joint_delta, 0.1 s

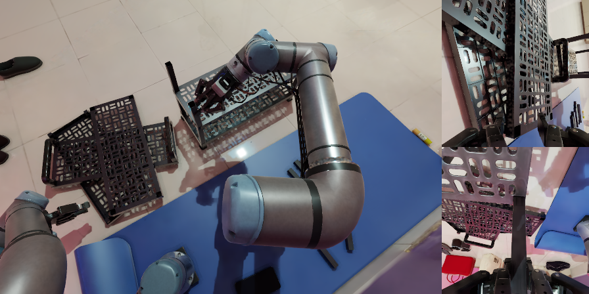R joints 55 -102 107 -58 -46 -143, 399 -117 350, 3 82 -57, -100 -2 -7, 22. L joints 122 -73 112 -96 -135 232, 369 403 123, 3 -81 -59, -9 -59 80, 48. Camera -2 24 1003, 34 -20 -92, -51 -86 0

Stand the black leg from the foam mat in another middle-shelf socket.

R499517491516502496479 L500500500500500500501
